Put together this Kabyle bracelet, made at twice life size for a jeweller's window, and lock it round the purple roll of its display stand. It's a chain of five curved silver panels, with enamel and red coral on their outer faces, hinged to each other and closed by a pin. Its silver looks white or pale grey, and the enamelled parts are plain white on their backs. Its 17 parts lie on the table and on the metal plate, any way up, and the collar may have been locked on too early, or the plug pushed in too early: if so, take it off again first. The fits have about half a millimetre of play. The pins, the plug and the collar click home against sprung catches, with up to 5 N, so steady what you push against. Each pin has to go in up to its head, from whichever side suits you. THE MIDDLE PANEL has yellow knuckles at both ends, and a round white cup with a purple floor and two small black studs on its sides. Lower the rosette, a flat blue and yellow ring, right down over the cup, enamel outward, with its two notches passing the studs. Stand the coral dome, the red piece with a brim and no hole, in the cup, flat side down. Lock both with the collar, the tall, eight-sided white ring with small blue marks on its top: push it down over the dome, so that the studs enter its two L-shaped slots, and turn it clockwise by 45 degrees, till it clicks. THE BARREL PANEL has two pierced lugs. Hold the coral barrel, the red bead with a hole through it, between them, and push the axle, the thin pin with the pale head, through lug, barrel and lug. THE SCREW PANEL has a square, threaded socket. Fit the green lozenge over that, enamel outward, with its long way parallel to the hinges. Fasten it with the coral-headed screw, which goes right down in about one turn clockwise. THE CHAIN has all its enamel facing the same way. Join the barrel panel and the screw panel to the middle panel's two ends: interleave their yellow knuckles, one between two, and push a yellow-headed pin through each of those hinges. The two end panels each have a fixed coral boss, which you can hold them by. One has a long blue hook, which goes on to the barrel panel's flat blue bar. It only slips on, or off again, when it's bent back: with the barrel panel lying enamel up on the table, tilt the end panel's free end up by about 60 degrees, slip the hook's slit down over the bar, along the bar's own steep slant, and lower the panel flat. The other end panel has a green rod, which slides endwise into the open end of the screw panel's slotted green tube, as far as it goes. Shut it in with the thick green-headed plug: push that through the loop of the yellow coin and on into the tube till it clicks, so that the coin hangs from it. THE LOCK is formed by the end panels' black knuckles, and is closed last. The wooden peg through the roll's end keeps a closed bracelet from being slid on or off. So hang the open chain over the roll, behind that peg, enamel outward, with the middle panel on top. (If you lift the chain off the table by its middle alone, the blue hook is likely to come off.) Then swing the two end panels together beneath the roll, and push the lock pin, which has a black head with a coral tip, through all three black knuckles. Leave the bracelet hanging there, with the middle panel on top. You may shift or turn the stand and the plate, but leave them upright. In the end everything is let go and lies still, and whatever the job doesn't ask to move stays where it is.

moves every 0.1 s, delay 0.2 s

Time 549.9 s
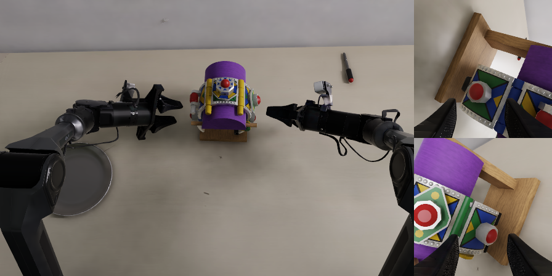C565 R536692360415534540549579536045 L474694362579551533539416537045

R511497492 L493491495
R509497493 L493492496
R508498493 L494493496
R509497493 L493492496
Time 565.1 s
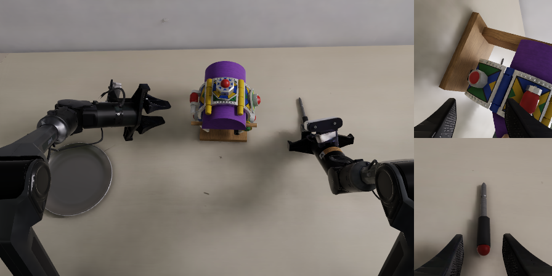C565 R563710358491554583599500511036 L469689358580551532539415536045

R500505505500501500500
R499511509500502500500
R499512512
R499510513501503500500
R498506512
R498504510
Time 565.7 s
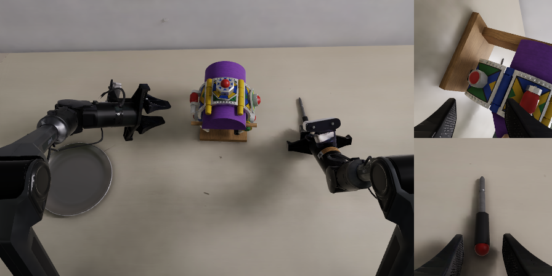C565 R564715360492556583600500509036 L469689358580551532539415536045

R497501508
R498499505
R497498504
R497497504
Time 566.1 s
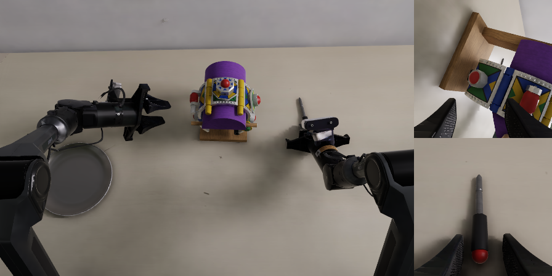C565 R564717362493556583600501508036 L469689358580551532539415536045

R497497504501499499464
R498497504501499499464
R498498502501500499479
R499499501501500499486
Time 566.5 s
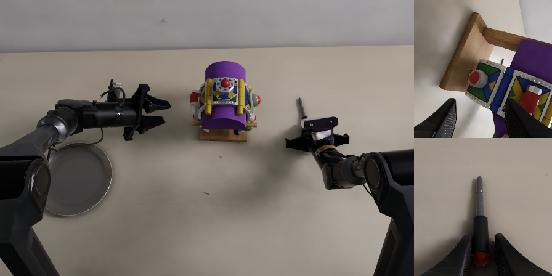C565 R564716363493555583600500508015 L469689358580551532539415536045

R499499501500500500486
R500499501500500500486
hold
hold
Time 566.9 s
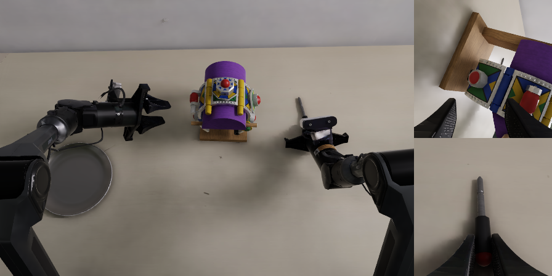C565 R563716363494555583600500508015 L469689358580551532539415536045

R500488500
R500477500
R500468499
R501465499
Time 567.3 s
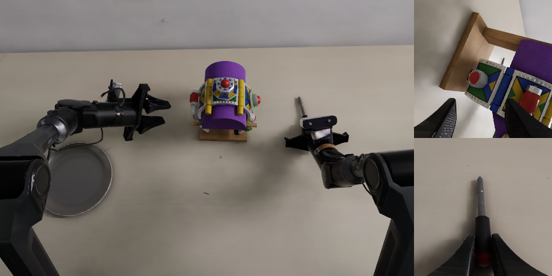C565 R563714363493555583600500508015 L469689358580551532539415536045

R501477498
R501489497
R501497498
R501499498
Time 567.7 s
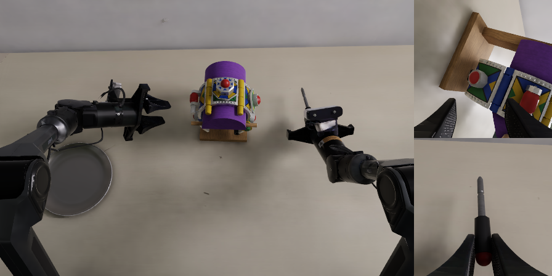C565 R563705363493555584600500508015 L469689358580551532539415536045

R501498499
R501498499
hold
hold
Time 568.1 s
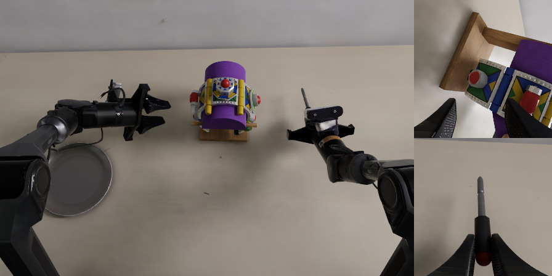C565 R563705363493555583600500508015 L469689358580551532539415536045

hold
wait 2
R498496492 L492513498499501509500
R496490486500500501490 L484525496498502517500
R494486481 L476533496498502523500
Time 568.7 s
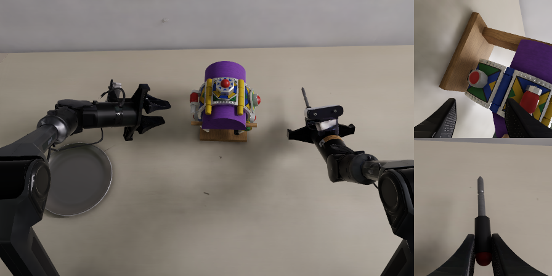C565 R563704363493555584600500508015 L468689358580552532540416536045

R492485479500500501490 L471535499499501526500
R491487479500500502490 L467531503501501526500
R491488478 L465527506502501526500
R490489478500501502490 L464522509504501526500
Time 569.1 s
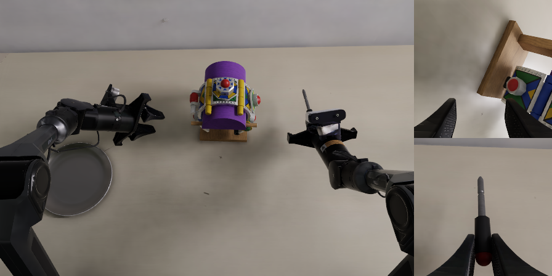C565 R561699357493554584600501508015 L460700356565571528561430537045

R489490478500501503490 L463519512506501526500
R488491478500501503490 L463514516508502526500
R488492478500500503490 L463510519510502526500
R485494481500500504490 L463504523512502525500
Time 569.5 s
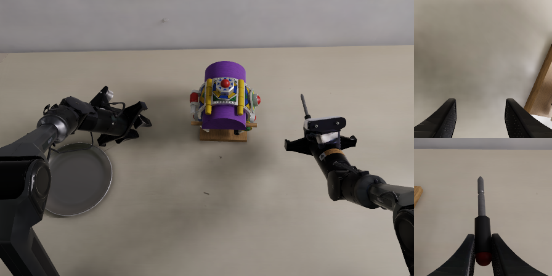C565 R558694350492553585600504507015 L449708357544585528579448532045

R483496485500500504490 L464500525513503524500
R481497488500501504490 L466494529515504523500
R480496489501501505490 L468490531516504522500
R481497489501501504490 L472485534518505521500
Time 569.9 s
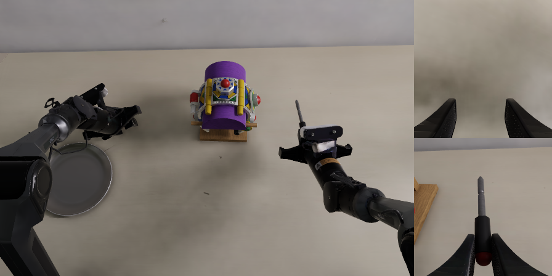C565 R552692345490553585599508507015 L437711361523591536592468523045

R481497490502501504490 L475481535519506520500
R482497491502502504490 L480476537520507519500
R483498491502502504490 L484473538520508518500
R483498491501502504490 L491469538521510517500
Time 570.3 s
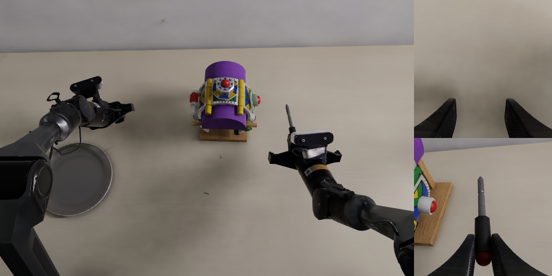C565 R545692341488552585599513506014 L429708369507587549598485513045

R483499491501502504490 L495467538522511516500
R484500490501502503490 L502465537522513514500
R485500490501502503490 L506463536522514512500
R487501489 L513462534521516511500
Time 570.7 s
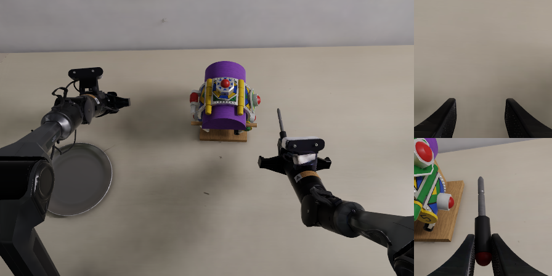C565 R539691338487551585598518503014 L425702379498577564600502500045

R487502488501502502490 L517461532521517511500
R488503487 L523462528521519510500
R489504487500502501490 L527462526520520508500
R491505486499502501490 L533464521518521506500
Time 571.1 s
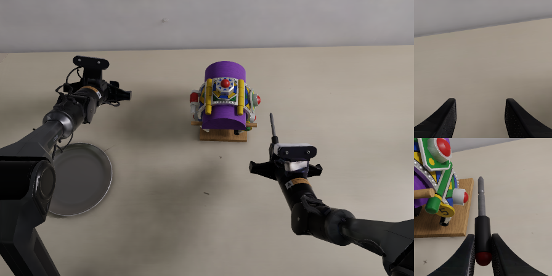C565 R534691334487550586598522502014 L428694387501564577598516485045

R491506485499503500490 L537466517517523505500
R492507485499503500490 L541470511515524504500
R492507485 L544472506513525504500
R493508485499502500490 L545479498510525503500
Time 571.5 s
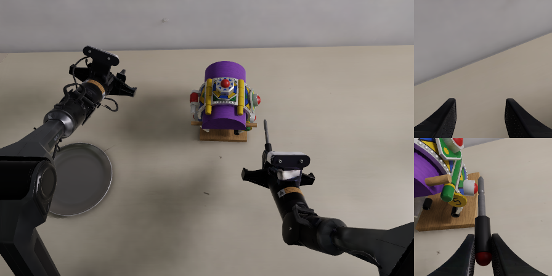C565 R530692329488550585597525500014 L436686391515552584590528467045

R493508485499502499490 L547483492508526503500
R494509485499503499490 L547488487506527502500
R494509484499503499490 L547492483505527502500
R491511490500503499490 L546496480503527502500
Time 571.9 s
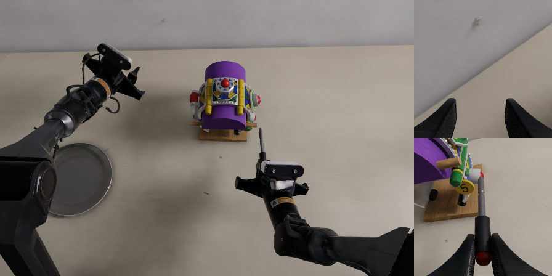C565 R527693324488552585597526497014 L448682390535547581577536447045

R488513495 L545499478503527502500
R484514500500503499490 L544504476501527502500
R482513502 L544507475501528502500
R482513504 L541515473499527502500
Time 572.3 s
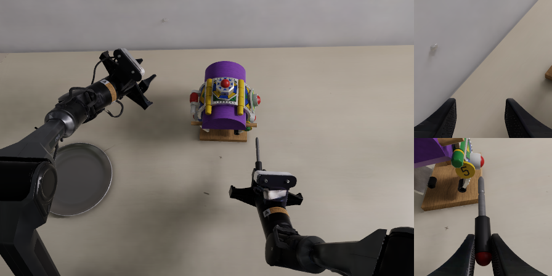C565 R524697321491553584597524495014 L459682383554546571558541429045

R483514505501502501490 L539522472498526502500
R488510505 L529519479498519501500
R489510506 L526520477498519500500
R490510507 L523520476498518499500
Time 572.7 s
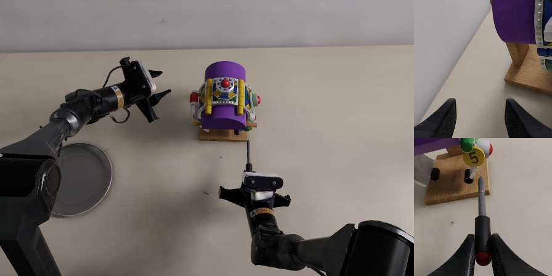C565 R519702322492554584597524493014 L469687375568549554536542417045

R489510507 L522521475497518499500
R492506506 L517515481497513499500
R492505506 L515514482497511499500
R492504506 L514512483497510498500
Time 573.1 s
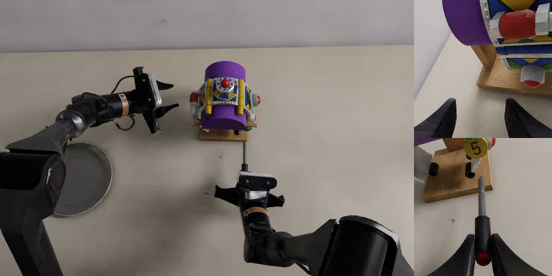C565 R517705323494554584597524491014 L474693369575550542523541412045

R492504506 L513513482497510498500
R493504505 L512513482497510498500
R494504505 L511512484496509498500
R495503505 L510511485496508498500
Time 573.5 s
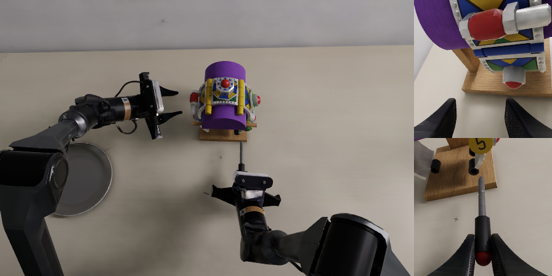C565 R515706324493554584597525492014 L476695366579550536516541410045

R495502505 L510511486496507498500
R495502505 L510510486497507498500
R495503505 L510510486497507498500
R496502505 L508508488497505498500
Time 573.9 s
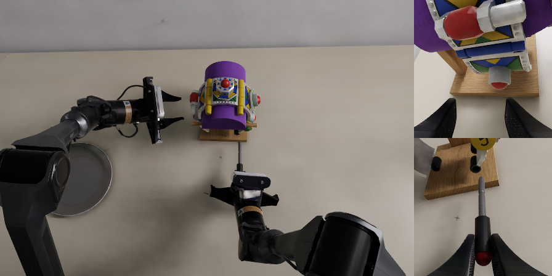C565 R514707324493554584597524492014 L477697363581550532511540409045

R497501504 L507507490497504499500
R498500504 L506506492497503499500
R498500504 L506506492497503498500
R498499504 L506505493497503498500
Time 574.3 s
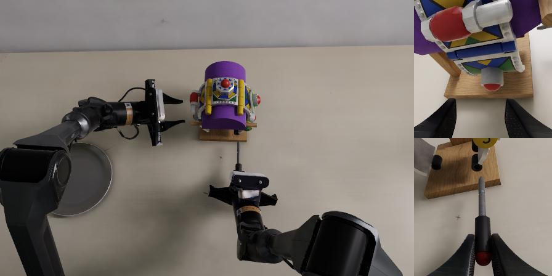C565 R514708324493554584597525492014 L478697362581550530509540409045

R498499504 L506505493497503498500
R499500503 L505504494497502499500
R500500502 L503502496
L501501498
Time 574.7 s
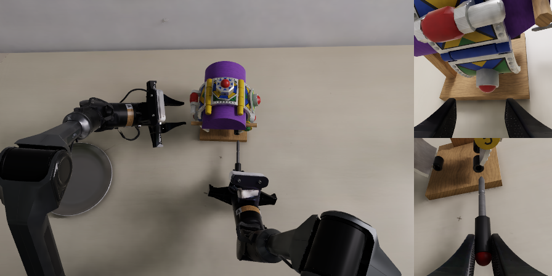C565 R513708325493553584597525493014 L479698361582550527507538408045

hold
hold
hold
hold
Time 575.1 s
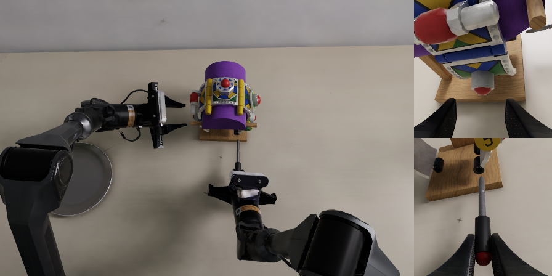C565 R513708325493553585597525493014 L479699360583550526507537407045

R499500503
R498500506499499500490
R497500508
R498502505
R498503501498498499490
R498503498498498498490
